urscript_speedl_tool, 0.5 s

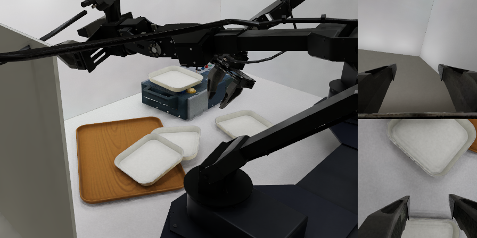R 108 457 960, -40 91 -7, -56 -18 81, 44. L -204 217 709, -85 15 50, -48 19 -86, 68. Camera 604, 0 48 88, 100 0 0

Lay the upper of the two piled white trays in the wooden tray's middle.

speedl(in_tool([0.144, -0.068, 0.091, 0.15, -0.38, -1.13]), a=5) # right
rq_move(143) # right
speedl(in_tool([-0.017, 0.009, -0.010, -0.04, -0.06, 0.00]), a=5) # left
rq_move(0) # left
